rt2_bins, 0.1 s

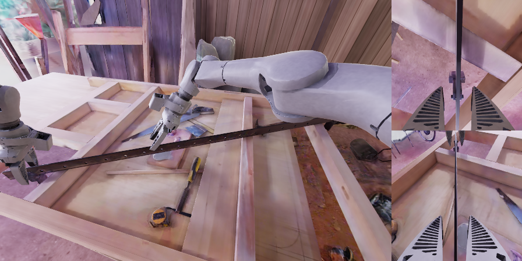R 550 206 142, -16 57 -81, 97 24 -2, 59. L 433 676 83, -8 28 -96, -97 -25 0, 64. Base. Camera 55 25 601, 78 0 -63, 0 -100 0

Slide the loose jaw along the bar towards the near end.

0 128 128 128 128 128 128 128 128 128 128 128 128 128 115 128 128 128
